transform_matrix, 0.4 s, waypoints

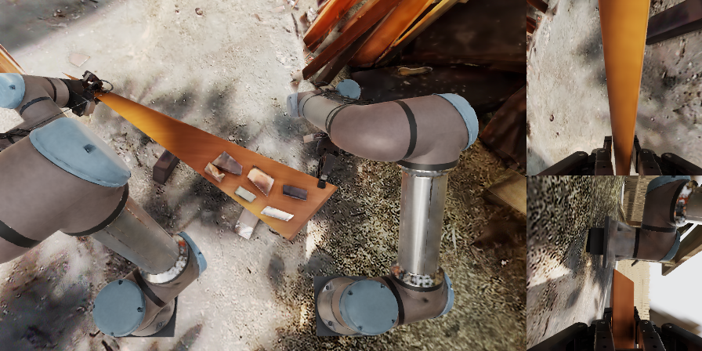R 350 -226 167, -96 27 -5, -7 -7 100, 25. L 609 460 256, 57 -21 -80, -67 45 -59, 26. Camera 17 -4 1076, 37 -4 -93, 0 -100 5
right matrix: -0.262 -0.070 -0.963 0.350 -0.961 -0.070 0.266 -0.226 -0.086 0.995 -0.049 0.167; gripper: 0.025
left matrix: -0.484 -0.666 0.567 0.609 -0.867 0.452 -0.209 0.460 -0.118 -0.593 -0.797 0.256; gripper: 0.026

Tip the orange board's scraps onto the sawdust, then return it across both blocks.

right matrix: -0.234 -0.088 -0.968 0.362 -0.966 -0.093 0.242 -0.254 -0.111 0.992 -0.063 0.177; gripper: 0.000
left matrix: -0.456 -0.663 0.594 0.597 -0.877 0.448 -0.173 0.438 -0.152 -0.600 -0.785 0.284; gripper: 0.000
